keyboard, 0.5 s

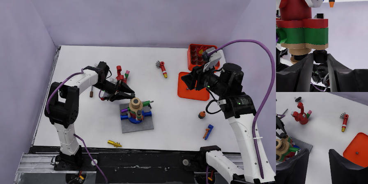R 208 626 450, -53 31 79, 85 14 51, 34. L -31 807 461, 84 50 -22, 24 2 97, 23. Camera 965, 0 86 51, 100 0 0

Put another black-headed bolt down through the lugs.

R> x1 L> f2 s1 x23
